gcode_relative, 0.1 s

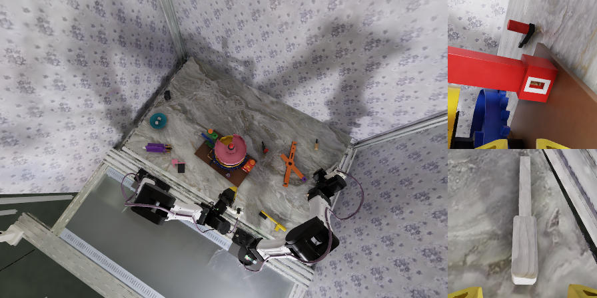R 499 -479 29, 70 -26 -67, -34 -94 1, 42. L 190 -94 78, 96 -17 -22, -26 -27 -93, 13. Camera 168 -44 942, 20 11 -97, 50 -87 0

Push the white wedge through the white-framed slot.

T1 G91 G1 X3.3 Y-1.0 Z-2.7 A0.0 B0.0 C0.0 S41.4
T2 G91 G1 X0.0 Y0.0 Z0.0 A0.0 B0.0 C0.0 S12.2
